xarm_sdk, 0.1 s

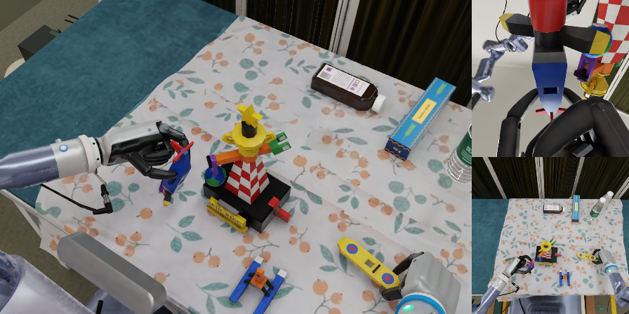R 400 -299 29, 7 68 -73, 98 -19 -7, 31, tips -36 69 129, -36 122 136, -33 84 80, -50 84 71, -68 90 65. L 326 72 154, 3 -98 20, 100 1 -9, 23, tips 46 68 129, 50 115 135, 39 83 79, 54 84 68, 70 91 59. Camera 9 -247 822, 48 32 -82, 55 -83 0
right.set_servo_cartesian([399.7, -298.9, 29.0, -174.2, -42.8, 75.4])
right.set_gripper_position(267)
right.move_thumb(-36.4, 68.9, 128.5)
right.move_index(-36.4, 121.8, 135.6)
right.move_middle(-33.2, 83.8, 79.5)
right.move_ring(-49.8, 84.2, 71.3)
right.move_little(-67.7, 89.7, 64.5)
left.set_servo_cartesian([326.4, 72.3, 154.5, -23.4, 77.3, -112.4])
left.set_gripper_position(199)
left.move_thumb(45.8, 68.2, 128.5)
left.move_index(49.9, 115.0, 134.7)
left.move_middle(39.2, 83.1, 79.5)
left.move_ring(53.9, 84.5, 68.4)
left.move_little(69.9, 91.3, 58.9)

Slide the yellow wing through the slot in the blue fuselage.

right.set_servo_cartesian([386.1, -276.0, 56.7, -168.4, -50.1, 69.7])
right.set_gripper_position(0)
right.move_index(-36.4, 121.7, 135.6)
left.set_servo_cartesian([326.4, 72.3, 154.4, -23.2, 77.3, -112.2])
left.set_gripper_position(0)
left.move_thumb(45.8, 68.0, 128.6)
left.move_index(49.8, 114.5, 134.5)
left.move_middle(39.3, 83.1, 79.6)
